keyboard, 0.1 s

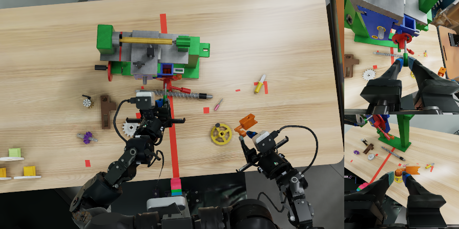R 202 1276 46, -50 59 64, 83 13 54, 18. L -22 1258 140, 29 66 69, 93 -38 -3, 11. Camera 1470, 0 100 8, 100 0 0

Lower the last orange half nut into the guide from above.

R> a4 r13 w1 i3 e1 j3 x18 L> r1 w2 x11
